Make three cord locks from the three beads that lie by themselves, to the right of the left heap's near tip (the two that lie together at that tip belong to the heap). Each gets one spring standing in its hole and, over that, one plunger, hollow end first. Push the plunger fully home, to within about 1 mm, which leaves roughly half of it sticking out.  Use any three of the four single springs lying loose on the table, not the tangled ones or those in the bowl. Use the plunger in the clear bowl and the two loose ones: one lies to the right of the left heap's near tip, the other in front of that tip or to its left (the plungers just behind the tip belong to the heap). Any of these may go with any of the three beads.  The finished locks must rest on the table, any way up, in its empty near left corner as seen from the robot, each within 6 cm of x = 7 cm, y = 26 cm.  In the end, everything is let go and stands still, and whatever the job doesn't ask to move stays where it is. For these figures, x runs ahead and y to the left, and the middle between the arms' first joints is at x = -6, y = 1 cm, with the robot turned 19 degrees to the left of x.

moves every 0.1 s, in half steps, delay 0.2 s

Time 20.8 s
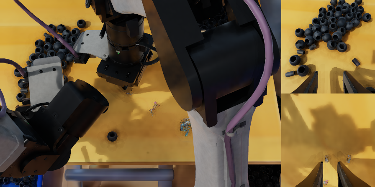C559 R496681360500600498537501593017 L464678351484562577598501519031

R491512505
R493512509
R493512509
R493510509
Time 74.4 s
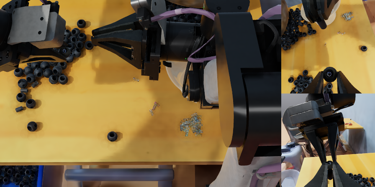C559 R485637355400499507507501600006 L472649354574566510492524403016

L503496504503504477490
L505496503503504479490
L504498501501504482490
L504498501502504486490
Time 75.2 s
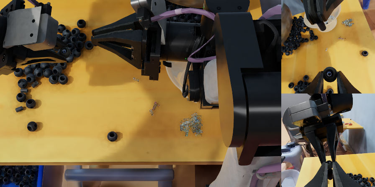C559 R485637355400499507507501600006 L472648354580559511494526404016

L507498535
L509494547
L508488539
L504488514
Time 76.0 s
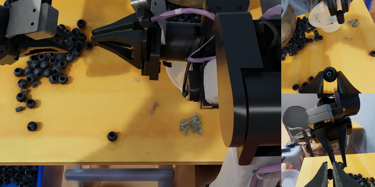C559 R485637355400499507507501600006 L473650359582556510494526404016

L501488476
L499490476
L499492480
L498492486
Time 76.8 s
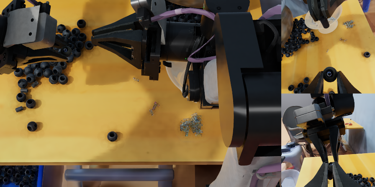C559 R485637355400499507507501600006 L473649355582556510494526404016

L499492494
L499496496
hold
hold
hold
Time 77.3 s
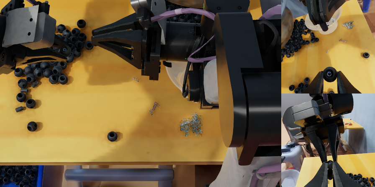C559 R485637355400499507507501600006 L473648355582556510494526404016

hold
L500500500502500502490
L500500500504500499490
L500500502506500499490
L501500504506500499490
L501498506
L501496506
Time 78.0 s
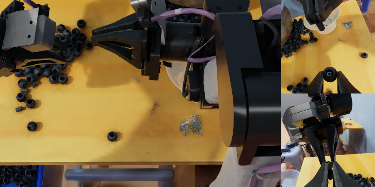C559 R485637355400499507507501600006 L472649354582556510494526404016

L501496504
L501496504
hold
hold
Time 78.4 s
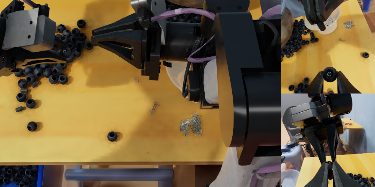C559 R485637355400499507507501600006 L473649354582556511494528404016

hold
L505500520
L511500533
L514500544
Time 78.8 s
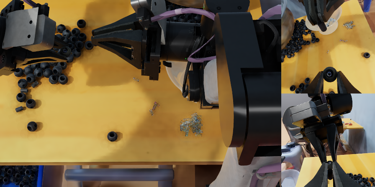C559 R485637355400499507507501600006 L473648355583555511494528404016

L512500539
L506502515
L501502496
L498502486
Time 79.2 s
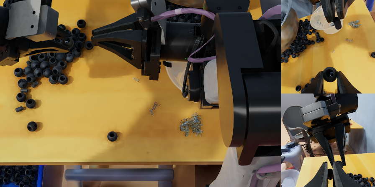C559 R485637355400499507507501600006 L473648359583555512494530405016

L497502480
L497502476
L497500478
L495502479
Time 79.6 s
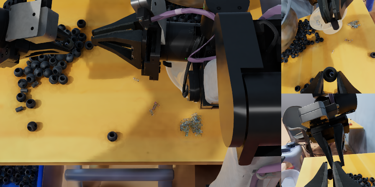C559 R485637355400499507507501600006 L473648358583555512494530405016

L495502482
L498502486
L499502490
L501502492
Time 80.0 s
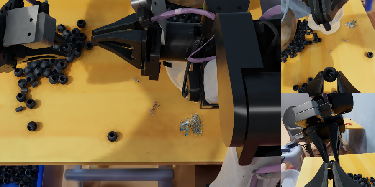C559 R485637355400499507507501600006 L473648356583555512494530405016

L501502492
L501502492
L501502494
L499502496
hold
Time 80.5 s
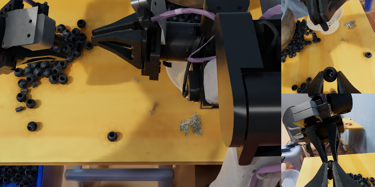C559 R485637355400499507507501600006 L472648355583555512494529405016

hold
hold
L500502500496500503490
L500502500492500503490
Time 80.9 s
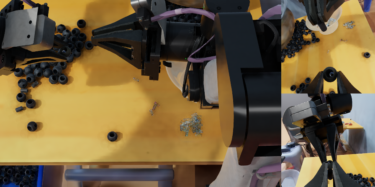C559 R485637355400499507507501600006 L472648355583555511494529404016

L500500502490500503490
L501500504484500504490
L499500508481500507490
L499504506477500507490
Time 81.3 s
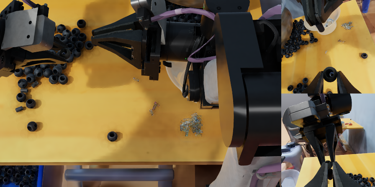C559 R485637355400499507507501600006 L472648354583556510494526404016

L497506505473498510490
L498508500469500510490
L498510498465500513490
L498510498464500513490
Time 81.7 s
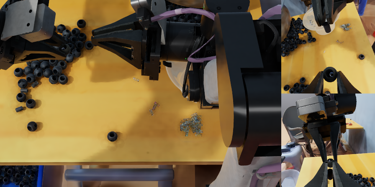C559 R485637355400499507507501600006 L472647355582557505494517402016

L497510494464500513490
L499510492464500513490
L499510490464500513490
L499510492465500513490
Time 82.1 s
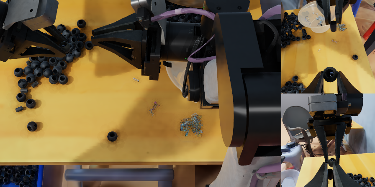C559 R485637355400499507507501600006 L472647356581559497493505400016

L497510492467500513490
L497508492471500512490
L499508492473500512490
L499508492477502511490
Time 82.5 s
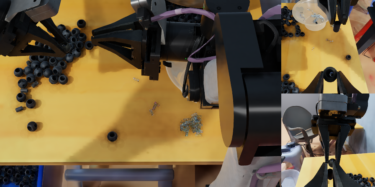C559 R485637355400499507507501600006 L472647356579560489494490401016

L499510492481502509490
L497510494485502508490
L497510494489500508490
L497508496491502507490
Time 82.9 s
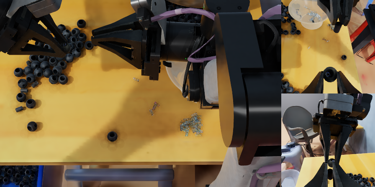C559 R485637355400499507507501600006 L472647355578561484494483402016

L498508498493502507490
L498508498495502507490
L500506498497500505490
L500504498
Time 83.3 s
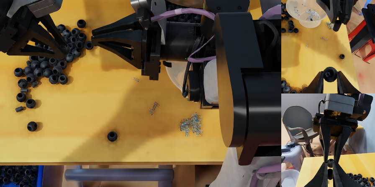C559 R485637355400499507507501600006 L472648355577561482494479402016

hold
L495500482
L493500469
L490500457
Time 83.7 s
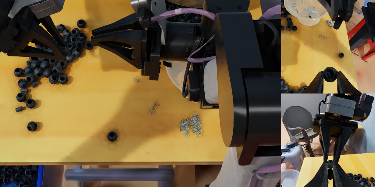C559 R485637355400499507507501600006 L472648354576563481494478403016

L491494467
L497490492508502499490
L499492510506502499490
L500494516506500497490
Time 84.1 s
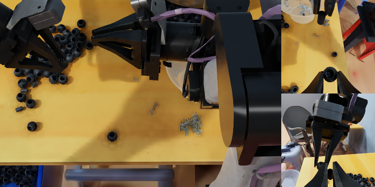C559 R485637355400499507507501600006 L472649349575562479494475403016

L501496522
L503500520
L503498522
L503498524
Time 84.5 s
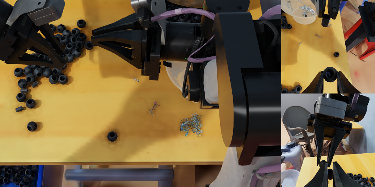C559 R485637355400499507507501600006 L472648351575563480494476403016

L503496518
L504496512
L503496506
L503496506
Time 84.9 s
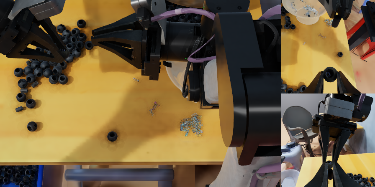C559 R485637355400499507507501600006 L472649354575563480494477403016

L503496506
L503496506
L503496506
L503498504
L503498504
L503498504
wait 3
L500500500504500499490
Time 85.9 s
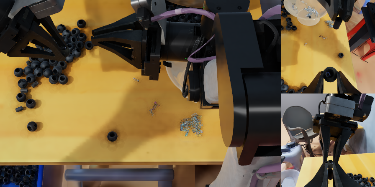C559 R485637355400499507507501600006 L472648354576562481494478403016

L500502500508500501490
L500502500510502501490
L499500496514502498490
L499496494520502497490
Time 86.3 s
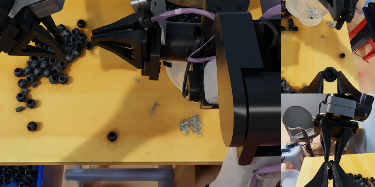C559 R485637355400499507507501600006 L472648355576562482494479402016

L499494492526500496490
L499490496532500497490
L500490500536502497490
L499492504536502497490
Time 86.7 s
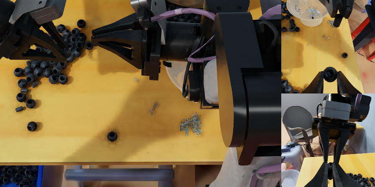C559 R485637355400499507507501600006 L472649354577563486494486401016

L499494504536502497490
L498496502538502497490
L499494504538502495490
L499492506538502495490
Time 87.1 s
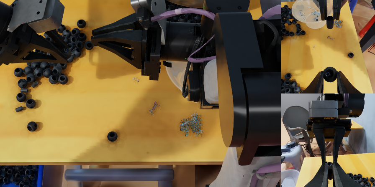C559 R485637355400499507507501600006 L473649354578563495493500400016

L497492508536500495490
L497492508534500497490
L497492507530500498490
L497492508528500498490
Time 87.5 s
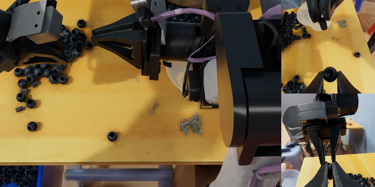C559 R485637355400499507507501600006 L473649354579561503493514401016

L497494507522500499490
L495494505518500499490
L495494505514500498490
L496494503512500498490
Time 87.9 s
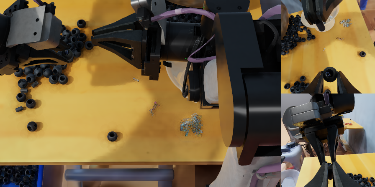C559 R485637355400499507507501600006 L473649354580560508493523403016

L496496501510500499490
L496496499508500501490
L496496501506500501490
L498496500
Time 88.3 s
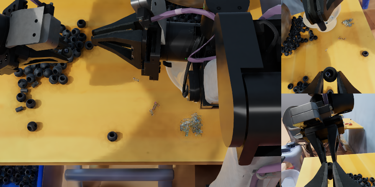C559 R485637355400499507507501600006 L473649354580559510493526404016

hold
hold
hold
L499502518
